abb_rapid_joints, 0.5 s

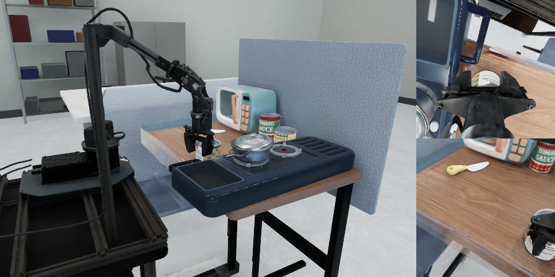R joints -37 3 28 1 58 -61, 217 -165 46, 1 0 -100, -38 92 -1, 50. Camera -82 -849 331, 41 86 -32, 90 -43 0
MoveAbsJ [-37.4,2.7,27.5,1.4,58.4,-60.5], vmax, fine, tool0;
g_MoveTo 50.0;

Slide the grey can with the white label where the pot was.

MoveAbsJ [-23.7,7.9,20.2,1.4,60.0,-64.7], vmax, fine, tool0;
